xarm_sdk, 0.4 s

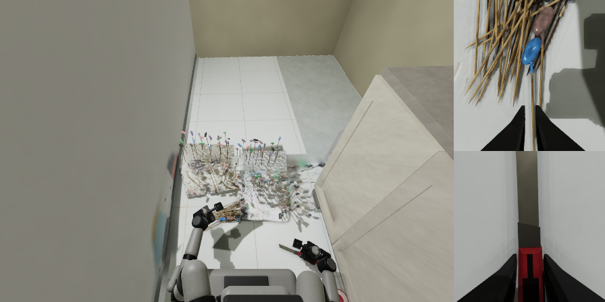R 289 -325 19, 15 31 -94, 90 -43 0, 25. L 472 176 86, 17 -33 -93, -90 -44 -1, 10. Camera -42 72 1329, 64 1 -77, -1 -100 -2
right.set_servo_cartesian([288.7, -325.3, 18.8, 179.9, -20.4, 64.6])
right.set_gripper_position(238)
left.set_servo_cartesian([471.5, 175.7, 86.1, -179.6, -21.8, -64.0])
left.set_gripper_position(92)

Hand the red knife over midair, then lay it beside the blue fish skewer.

right.set_servo_cartesian([297.6, -306.5, 19.9, 180.0, -20.4, 64.7])
right.set_gripper_position(0)
left.set_gripper_position(86)
